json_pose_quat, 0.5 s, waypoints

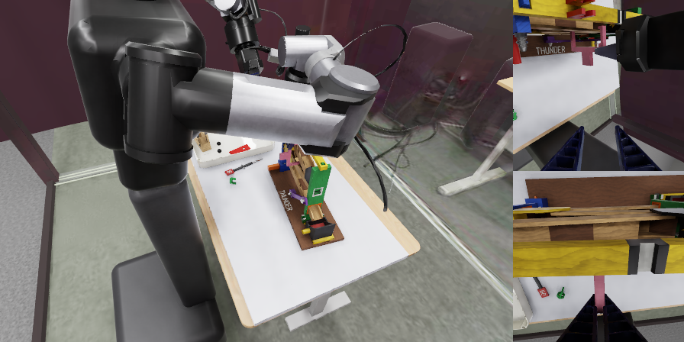R 323 -35 238, 0 1 -100, -13 -99 -1, 8. L 270 78 335, 3 -71 -70, -10 -70 71, 32. Camera -19 -605 821, 26 64 -72, 92 -38 0
{"right": {"position": [0.323, -0.035, 0.238], "rotation": [0.003, -0.998, 0.065, 0.002], "gripper": 0.008}, "left": {"position": [0.270, 0.078, 0.335], "rotation": [0.387, 0.921, -0.042, 0.032], "gripper": 0.032}}

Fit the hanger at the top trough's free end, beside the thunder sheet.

{"right": {"position": [0.323, -0.044, 0.250], "rotation": [0.004, -0.998, 0.064, 0.001], "gripper": 0.000}}
